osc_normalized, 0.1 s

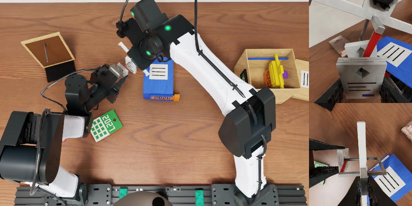R 397 74 194, 24 41 -88, 76 -64 -9, 8. L 376 132 124, 75 -60 -29, -65 -74 -17, 39. Camera 3 20 883, 34 0 -94, 0 -100 0

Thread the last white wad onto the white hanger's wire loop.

[0.000, 0.000, 0.000, 0.000, 0.000, 0.000, 1.00, 0.000, 0.001, -0.004, 0.000, 0.000, 0.000, 1.00]
